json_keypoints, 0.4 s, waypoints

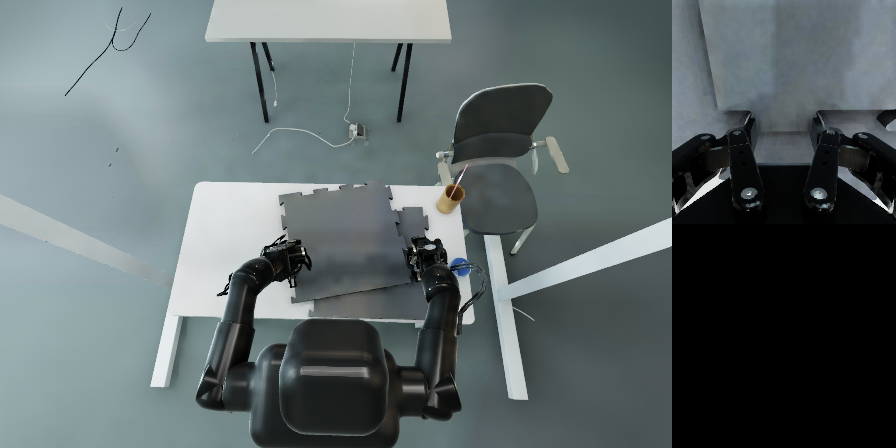R 401 -311 30, 2 -9 -100, 98 20 0, 49. L 360 181 29, -4 17 -98, 98 20 0, 48. Camera 72 -31 1303, 38 3 -93, 3 -100 -1
{"right": {"points": [398.8, -300.4, 149.2, 366.9, -317.8, 29.8, 434.5, -304.0, 29.6]}, "left": {"points": [364.8, 160.3, 146.7, 394.0, 187.9, 28.5, 327.0, 173.9, 28.5]}}

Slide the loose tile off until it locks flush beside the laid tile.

{"right": {"points": [389.5, -296.1, 151.7, 378.1, -306.9, 32.0, 403.7, -301.8, 31.9]}, "left": {"points": [359.0, 167.0, 147.5, 366.5, 190.0, 29.4, 342.8, 185.1, 29.4]}}
